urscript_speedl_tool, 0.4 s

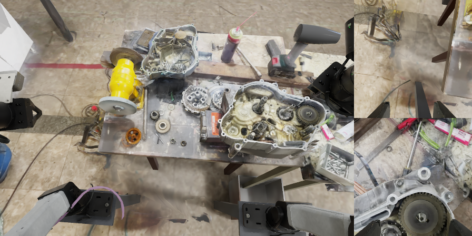R 373 434 224, 33 91 26, 67 -3 -75, 47. L -379 473 191, -4 91 40, 100 0 10, 30. Camera 723, 0 93 35, 100 0 0

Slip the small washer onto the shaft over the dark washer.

speedl(in_tool([-0.053, -0.091, -0.028, 0.07, -0.01, -0.12]), a=5) # right
rq_move(118) # right
speedl(in_tool([0.000, 0.000, 0.000, 0.00, 0.00, 0.00]), a=5) # left
rq_move(167) # left
